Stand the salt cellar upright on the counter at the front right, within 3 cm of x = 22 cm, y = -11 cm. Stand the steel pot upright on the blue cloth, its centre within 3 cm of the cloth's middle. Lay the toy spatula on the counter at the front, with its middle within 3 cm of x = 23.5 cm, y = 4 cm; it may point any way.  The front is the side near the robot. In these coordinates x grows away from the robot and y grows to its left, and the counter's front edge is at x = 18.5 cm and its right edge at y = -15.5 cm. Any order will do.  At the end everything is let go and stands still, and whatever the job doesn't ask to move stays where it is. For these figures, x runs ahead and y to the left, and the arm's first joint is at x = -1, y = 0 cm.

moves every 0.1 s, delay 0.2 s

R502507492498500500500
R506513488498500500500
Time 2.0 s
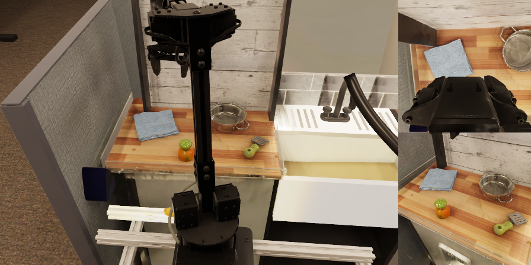C539 R485591418497599514401495510050

R509518481498500499500
R509519479499500500500
R509519478
R510519478500500500500
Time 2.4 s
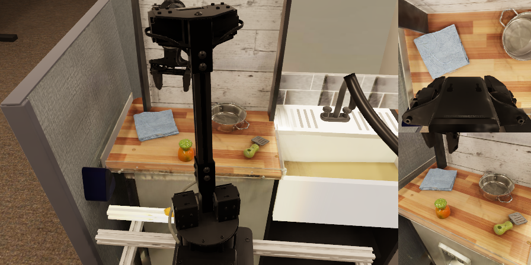C539 R487600410498600506401497511050

R510519477499500500500
R509519478499500500500
R507511489
R506507491501500500500
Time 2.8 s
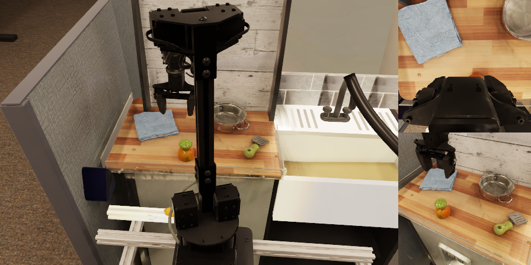C539 R489608399499600502400498509050

R506508491501500500500
R507509490500500500500
R506507493
R504502497501500500500
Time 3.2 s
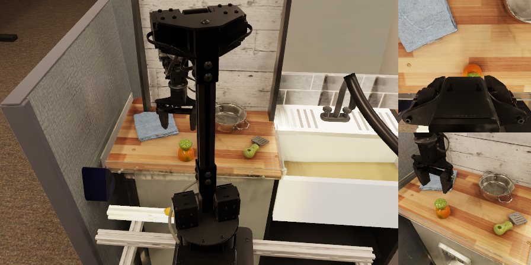C539 R490613394499600500400499508050

R505501499
R506501499501501500500
R506501498
R506501498501501499500
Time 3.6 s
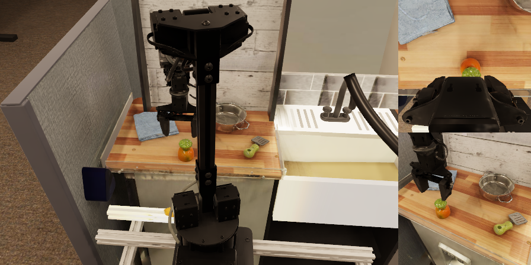C539 R491614391499600498400500508050

R506501498
R505500501
R502499504502501501500
R501499506502500501500
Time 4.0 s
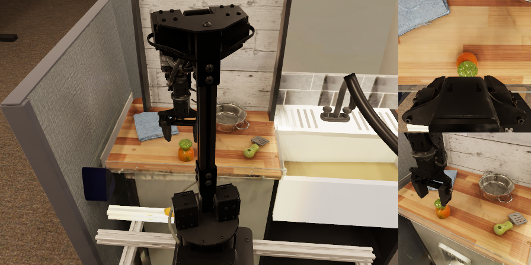C539 R492615388501600496400501507050

R501499505
R501498505
R501498505
R502499505
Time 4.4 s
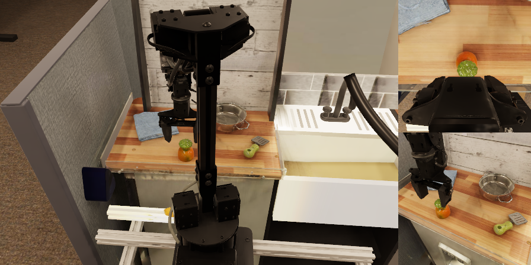C539 R492615388501600496400501507050

R501498506
R501499505
R502499505
R502499504
R502499504
R502499505
R501498506
R501498505
R502498505
R502498505
R501499505
R501499505
R502498505
R502498505
R502498505
R501499505
R501499505
R501499504
R501499504
R501499504
R501498504
R502507505
R504515506
R504519504
R504522502
R503518501
R503512501
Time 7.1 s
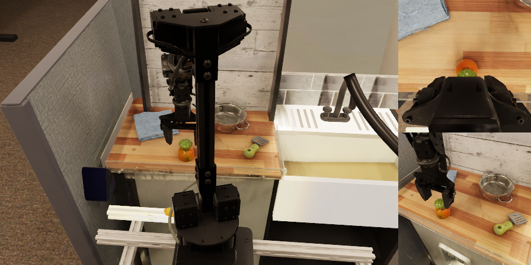C539 R492621391500600500400500506050

R502506501500501500469
R502502502500501500469
R502501502500501500481
R502501502500501500490
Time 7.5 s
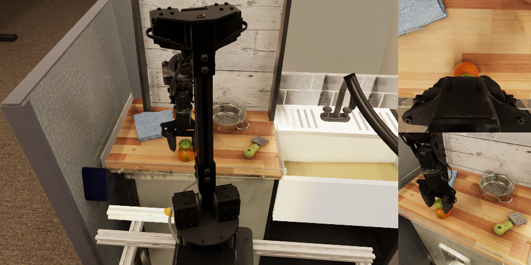C539 R492624390500600499400500506029

R502501502501502500490
R501502502501502500490
R501493502
R502485502
R504477502
R507471502
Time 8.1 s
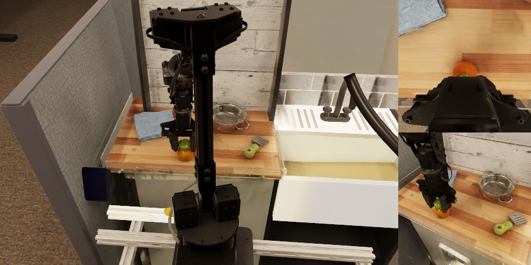C539 R493623389501600497400501506029

R510472504504502501490
R513475505504502501490
R509487504
R502497502501501500490
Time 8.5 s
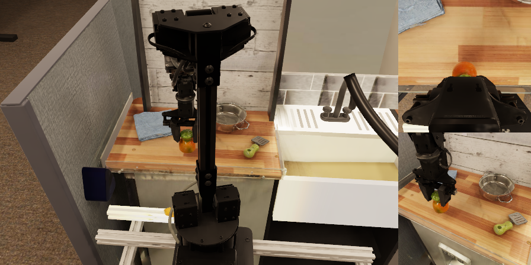C539 R495614389500600497400500507029

hold
hold
R501499502
R502499502
R501500502
R501500502
hold
hold
R501499502
R500499502
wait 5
R511500499
R521500496
R532501493
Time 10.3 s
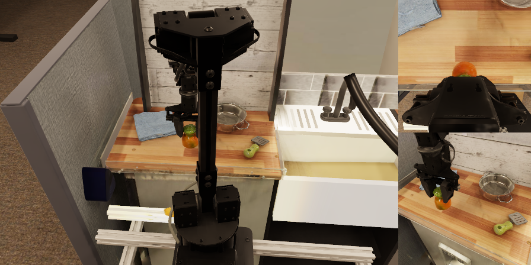C539 R496612389500600499400500506029

R538500492
R537500492
R538500491
R539501490
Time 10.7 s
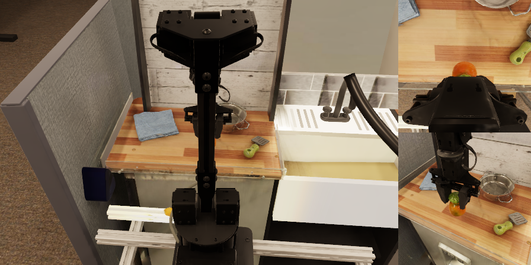C539 R509612388499600499400500506029

R540502490
R528502492
R528506492
R531510493
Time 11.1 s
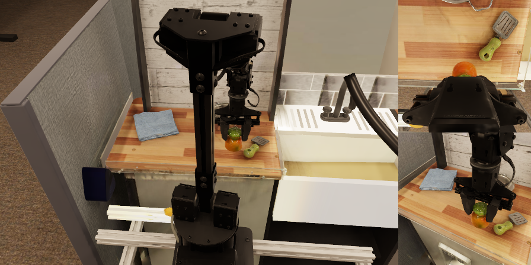C539 R522612385499600499400499508029

R532512493
R522516494
R513518497
R508518497
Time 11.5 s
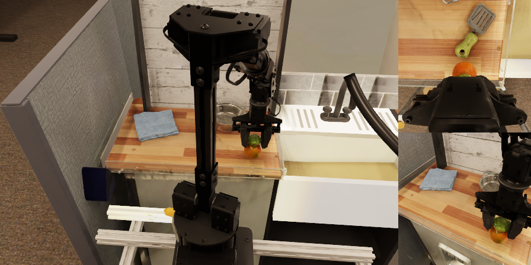C539 R531616383499600499400499508029

R505514496
R502512495
R501511494
R500511493498500501490
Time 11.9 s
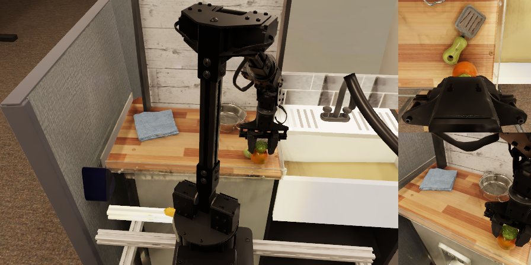C539 R534620384500600500400500508029

R500510494
R500508495498501501490
R500503499499500501490
R499499502500499500490
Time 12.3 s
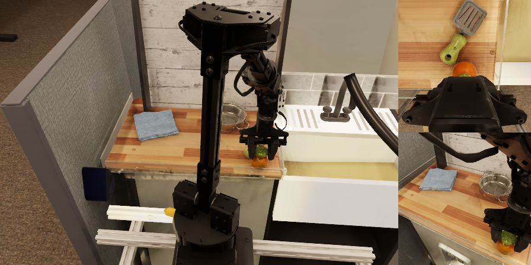C539 R534623383499600499400499508029

R500499501500499500521
R499500500500499500521
R499501500500500500515
hold
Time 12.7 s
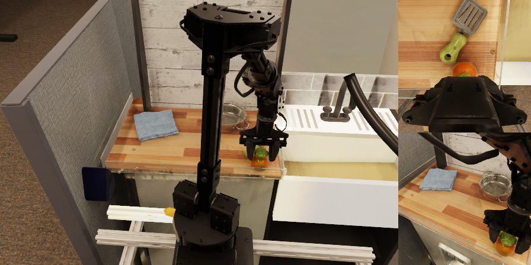C539 R534623383499600499400499508047

hold
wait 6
R500486499
R500471500
R499469515502506499500
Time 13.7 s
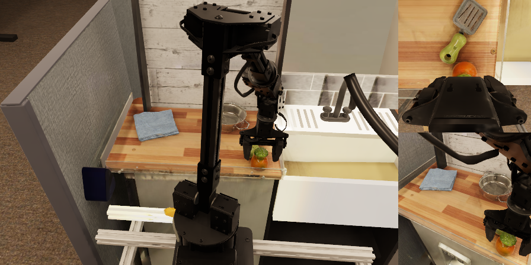C539 R533623382498600497400498508049

R497475528503510498500
R495485525501508499500
R494501519500506500500
R495513515499507501500
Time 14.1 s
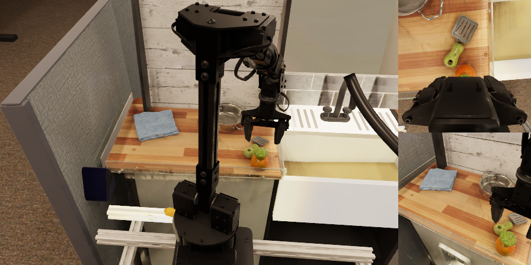C539 R534612389500600501402500519049

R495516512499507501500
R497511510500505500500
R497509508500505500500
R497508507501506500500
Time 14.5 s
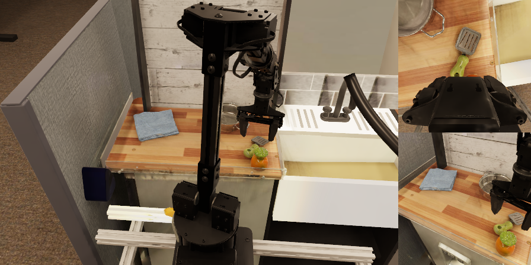C539 R532617393499600498404500529049

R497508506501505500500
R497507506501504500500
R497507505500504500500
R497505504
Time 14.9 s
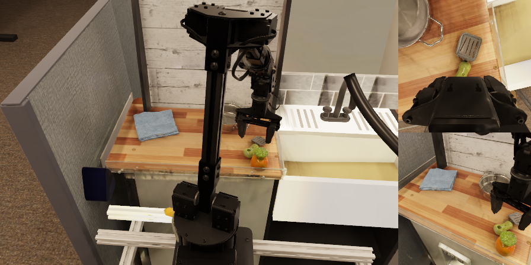C539 R532620395500600499407500536049

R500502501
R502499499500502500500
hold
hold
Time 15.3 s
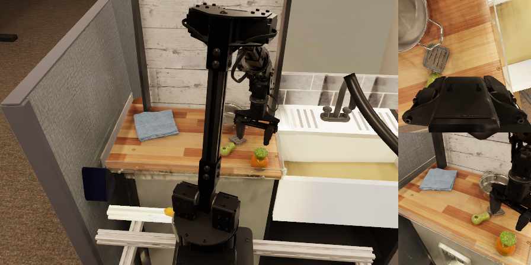C539 R531621395499600498407500538049

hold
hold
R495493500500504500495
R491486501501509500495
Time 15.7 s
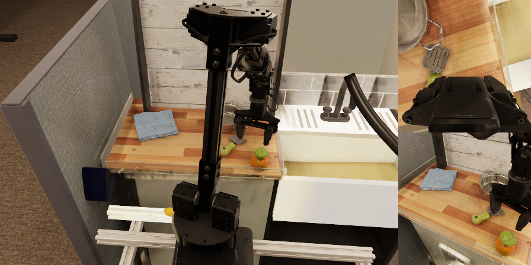C539 R531621395499600498408500538049

R481486501501510500500
R471487502501508500500
R476493501500503500500
R480502499499503500500
